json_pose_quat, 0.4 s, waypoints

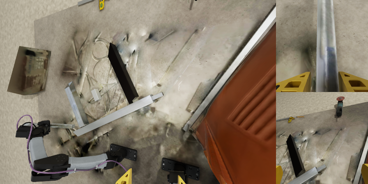R 267 -126 468, 89 12 -44, 4 -98 -18, 93. L 114 767 134, -12 74 -66, 99 13 -3, 27. Camera 457 -170 696, -6 36 -93, 5 -93 -36
{"right": {"position": [0.267, -0.126, 0.468], "rotation": [0.087, -0.849, 0.029, -0.520], "gripper": 0.093}, "left": {"position": [0.114, 0.767, 0.134], "rotation": [0.318, -0.607, -0.681, -0.259], "gripper": 0.027}}

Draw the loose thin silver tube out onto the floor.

{"right": {"rotation": [0.087, -0.850, 0.030, -0.519]}, "left": {"position": [0.258, 0.722, 0.174], "rotation": [0.286, -0.686, -0.557, -0.370], "gripper": 0.000}}
